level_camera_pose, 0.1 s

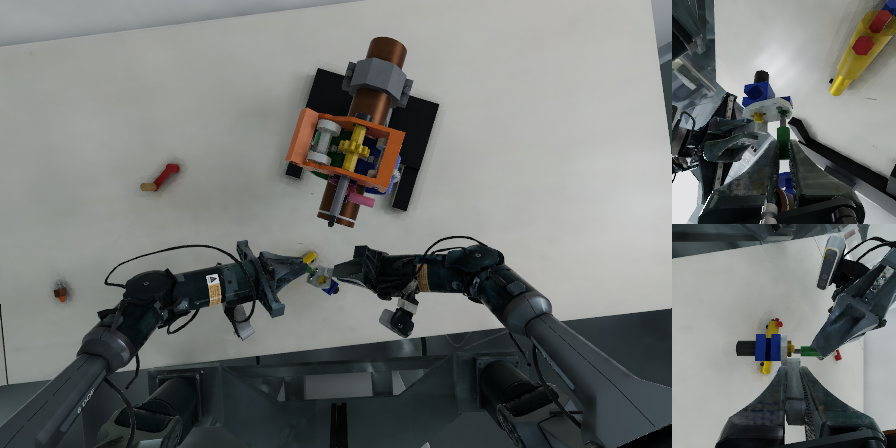R 5 585 -71, -87 48 -6, -45 -76 46, 12. L -73 588 -61, 84 53 15, -51 65 57, 11. Camera 696, -1 100 2, 100 1 0
R501646232413548494455424546012 L482647235584553515449565557011

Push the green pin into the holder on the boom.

R501646232413548494455424546000 L482648234584553515449565557000
